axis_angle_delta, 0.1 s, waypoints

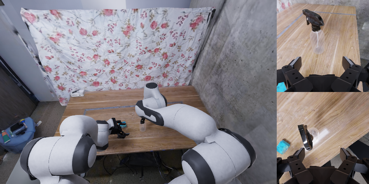R 455 -111 250, 0 1 -100, -66 -76 -1, 75. L 428 65 145, 25 -79 -56, -96 -27 -4, 85. Camera -82 0 1076, 70 -5 -71, -8 -100 -1

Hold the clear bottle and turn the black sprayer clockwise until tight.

right position: 1.6 1.8 -0.6; rotation: -0.01 0.01 1.00 5.8; gripper: 7.5
left position: 1.6 -2.4 -2.3; rotation: -0.94 -0.27 0.21 3.8
